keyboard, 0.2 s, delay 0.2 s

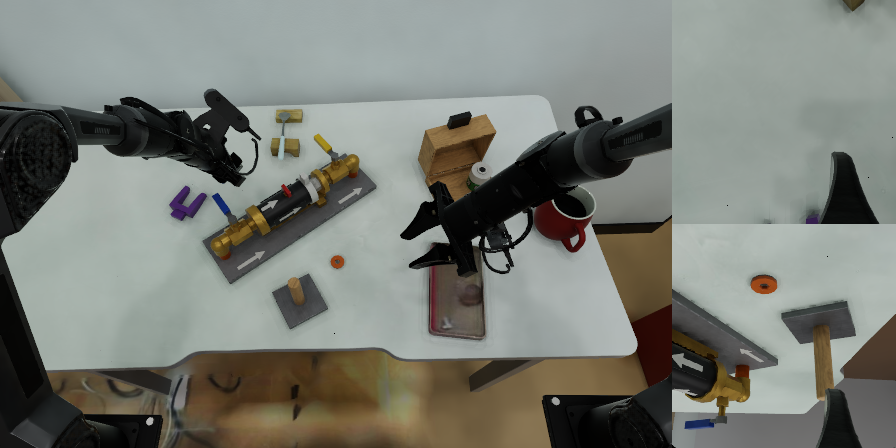R 100 577 273, -66 74 -11, 17 0 -98, 45. L -222 608 475, 11 87 48, 73 25 -63, 41. Camera 728, -3 87 48, 100 3 0

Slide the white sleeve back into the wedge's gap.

L> d38 r3 s14 k2 e5 l4
